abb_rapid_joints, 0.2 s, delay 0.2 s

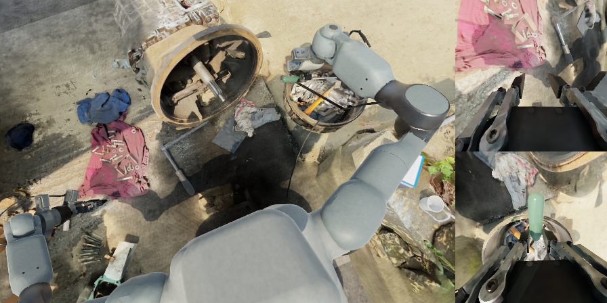R joints 7 27 -60 69 11 -20 -62, 501 -473 255, 8 5 -100, 95 -30 6, 26. L joints 50 -24 5 -57 -38 32 66, 352 475 165, 11 -54 -83, -37 -80 47, 47. Camera 133 -4 1343, 18 -7 -98, -38 -92 0
T_ROB_R: MoveAbsJ [6.6,26.8,-59.9,68.8,11.4,-19.8,-62.5], vmax, fine, tool0;
T_ROB_R: g_MoveTo 25.6;
T_ROB_L: MoveAbsJ [50.0,-24.0,4.6,-57.3,-38.5,31.5,66.0], vmax, fine, tool0;
T_ROB_L: g_MoveTo 47.2;

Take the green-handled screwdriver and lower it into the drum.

T_ROB_R: MoveAbsJ [4.4,27.1,-62.4,63.6,3.0,-21.7,-49.7], vmax, fine, tool0;
T_ROB_R: g_MoveTo 0.0;
T_ROB_L: MoveAbsJ [49.9,-20.8,4.5,-57.4,-32.9,31.5,50.7], vmax, fine, tool0;
T_ROB_L: g_MoveTo 45.8;
